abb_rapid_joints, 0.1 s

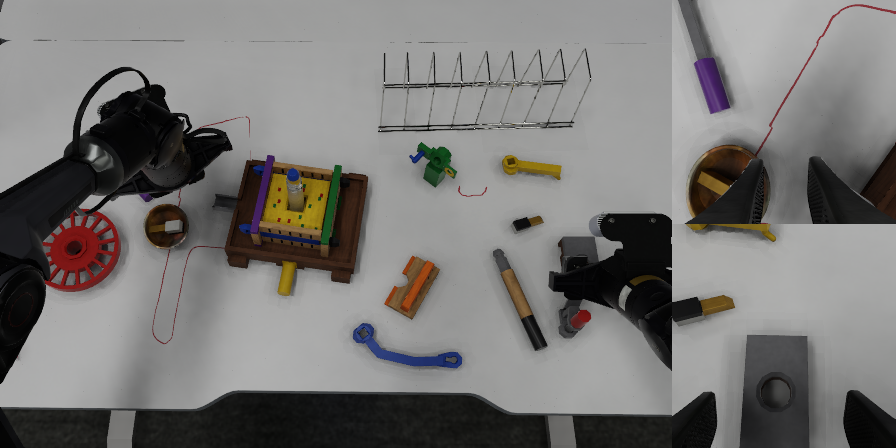R joints -15 86 -22 -42 -8 31, 302 -342 64, 61 -1 -79, 1 -100 1, 69. L joints -19 111 -75 14 45 -54, 408 220 84, 26 10 -96, 44 -90 2, 23. Camera -7 -10 853, 42 1 -91, 2 -100 -1
T_ROB_R: MoveAbsJ [-15.2,86.4,-22.3,-41.7,-8.2,30.6], vmax, fine, tool0;
T_ROB_R: g_MoveTo 69.1;
T_ROB_L: MoveAbsJ [-19.0,111.0,-75.1,14.1,45.5,-53.8], vmax, fine, tool0;
T_ROB_L: g_MoveTo 23.1;

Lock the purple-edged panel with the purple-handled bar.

T_ROB_R: MoveAbsJ [-15.3,86.7,-22.0,-43.7,-8.3,32.3], vmax, fine, tool0;
T_ROB_R: g_MoveTo 70.3;
T_ROB_L: MoveAbsJ [-15.3,112.9,-76.4,13.0,46.7,-57.1], vmax, fine, tool0;
T_ROB_L: g_MoveTo 23.9;
